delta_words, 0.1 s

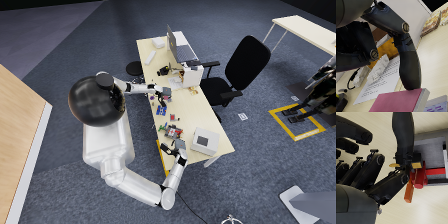R 34 1010 334, -34 94 2, 6 0 100, 33, tips 22 90 50, 6 149 132, -22 87 78, -43 102 82, -63 120 75. L -14 991 826, -4 97 26, -99 0 -16, 40, tips 20 -58 59, 15 -142 139, -18 -101 59, -38 -117 63, -56 -130 67. Camera 1081, 0 83 56, 100 0 0

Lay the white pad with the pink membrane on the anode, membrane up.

R right 0 tipaway 0 open 7i500499500 L right 1 near 15 cw 1 close 40t500500499i500500500
